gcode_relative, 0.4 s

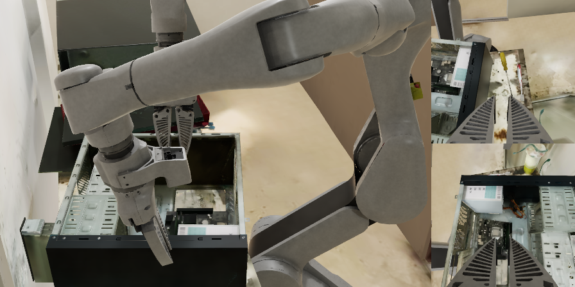R 246 139 240, -8 33 -94, 98 18 -2, 24. L 203 425 234, -24 -7 -97, -29 96 0, 25. Base. Camera -7 1151 978, 13 -82 -56, -99 -16 0

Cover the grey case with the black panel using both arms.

T1 G91 G1 X0.0 Y0.0 Z0.0 A0.0 B0.0 C0.0 S26.1
T2 G91 G1 X0.3 Y-0.1 Z0.2 A0.0 B0.0 C0.0 S26.3
M100 (base) -5.4 -10.6 1.7
